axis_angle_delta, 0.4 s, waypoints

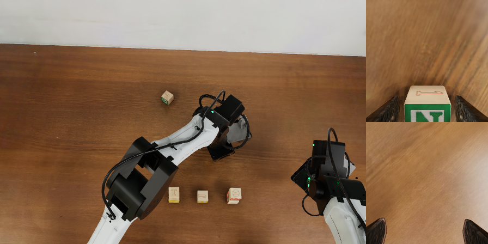R 252 -317 120, 31 -31 -90, -69 -72 1, 67. L 376 -79 17, 9 -23 -97, -91 -41 1, 52. Camera 37 26 906, 43 1 -90, 5 -100 1

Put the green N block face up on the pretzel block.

right position: 0.0 0.0 0.0; rotation: 0.06 0.04 1.00 0.1; gripper: 6.8
left position: 0.1 0.0 0.5; rotation: -0.31 -0.91 0.29 0.6; gripper: 1.8
